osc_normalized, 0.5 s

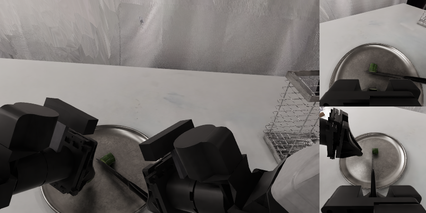R 234 -9 38, 51 58 -64, 71 -70 -8, 14. L 298 132 33, 70 -42 -58, -51 -86 0, 17. Camera -9 16 464, 78 -5 -62, 0 -100 8

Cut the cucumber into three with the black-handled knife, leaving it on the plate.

[-0.006, 0.000, 0.263, -0.001, -0.001, 0.009, 1.00, 0.054, -0.143, -0.047, -0.007, -0.001, 0.013, 0.64]
